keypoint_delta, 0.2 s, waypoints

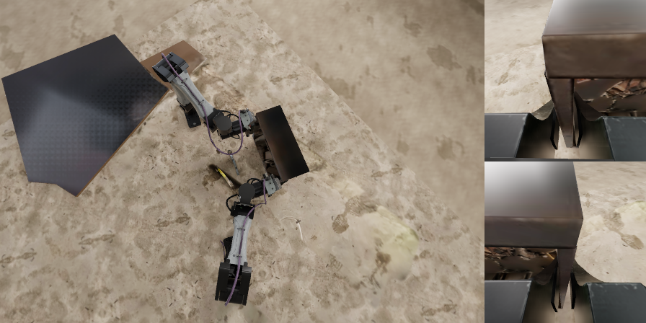R 174 836 106, 94 1 35, 35 0 -94, 11. L 87 844 363, 93 2 35, 35 5 -93, 16. Camera 1070, 0 98 21, 100 0 0

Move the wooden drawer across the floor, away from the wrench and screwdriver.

R520502509506499486498498506 L520497508494494512506497482
